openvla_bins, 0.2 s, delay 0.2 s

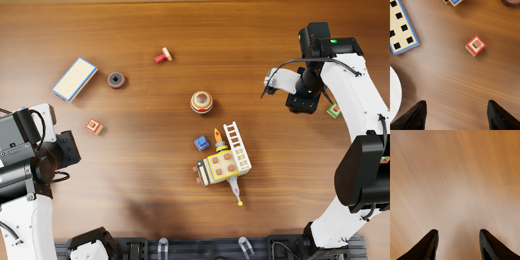R 262 -67 853, 1 32 95, 36 -88 30, 37. L -299 35 735, -14 -18 97, 96 -28 8, 51. Camera 903, 0 -31 -95

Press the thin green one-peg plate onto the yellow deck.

150 124 131 128 132 143 96 128 128 128 128 128 128 139
